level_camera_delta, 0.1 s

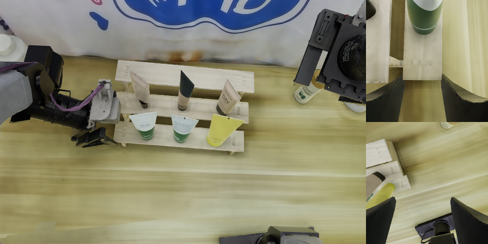R 250 398 201, 15 89 43, 95 -1 -32, 74. L -113 618 184, 81 59 -6, -5 -4 -100, 48. Camera 658, 6 95 32, 100 -7 0

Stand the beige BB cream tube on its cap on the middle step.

R500500500500500500501 L497500522503499502488
